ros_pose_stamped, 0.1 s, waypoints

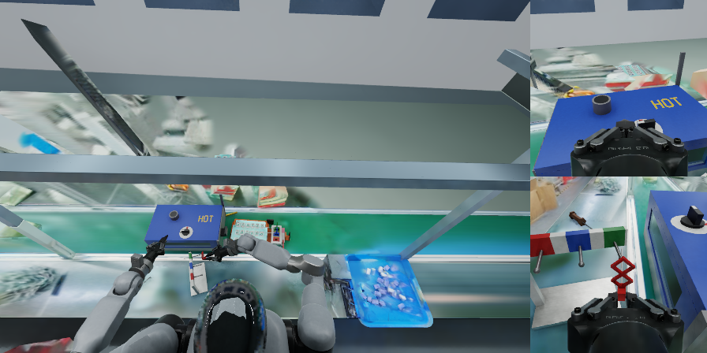R 414 253 84, -4 81 -58, 100 5 0, 13. L 469 442 239, 92 -15 -37, -17 -99 -1, 0. Camera -62 -48 1348, 66 -2 -75, 0 -100 3
right_pose: {position: {x: 0.4141, y: 0.2526, z: 0.0839}, orientation: {x: -0.613, y: -0.644, z: -0.316, w: 0.331}}
right_gripper: {position: 0.0129}
left_pose: {position: {x: 0.4687, y: 0.4418, z: 0.2386}, orientation: {x: 0.825, y: -0.072, z: 0.559, w: 0.044}}
left_gripper: {position: 0.0000}

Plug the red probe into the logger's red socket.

right_pose: {position: {x: 0.4391, y: 0.1774, z: 0.0843}, orientation: {x: -0.613, y: -0.643, z: -0.317, w: 0.332}}
right_gripper: {position: 0.0000}
left_pose: {position: {x: 0.4687, y: 0.4419, z: 0.2394}, orientation: {x: 0.824, y: -0.073, z: 0.560, w: 0.046}}
